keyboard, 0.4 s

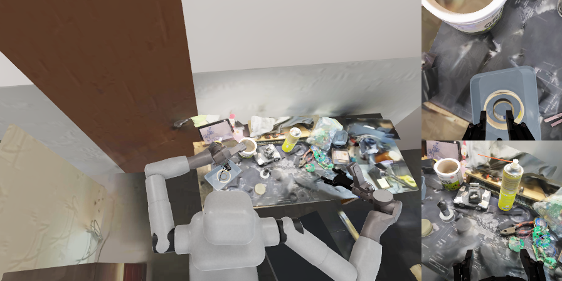R 572 1088 400, -42 60 68, 84 -2 54, 70. L 64 1244 512, 17 97 15, 56 3 -83, 29. Camera 1344, -2 87 48, 100 2 0

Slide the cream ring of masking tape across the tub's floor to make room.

L> d15 f1 s6 k3 e2 j2 x1
